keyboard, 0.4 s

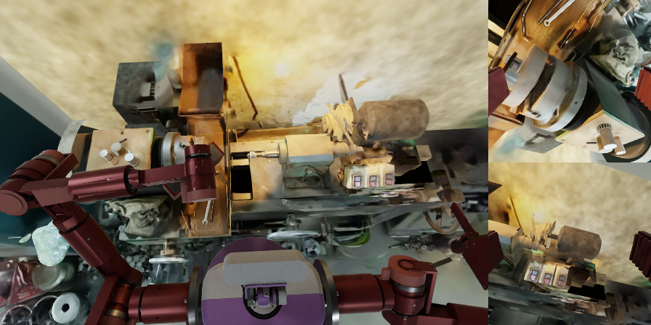R 509 583 137, -7 33 94, 96 -23 15, 92. L -164 756 257, -24 96 14, -70 -7 -71, 92. Camera 1105, -1 92 38, 100 1 0

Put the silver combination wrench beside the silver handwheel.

L> d22 f26 s9 k12 e13 j2
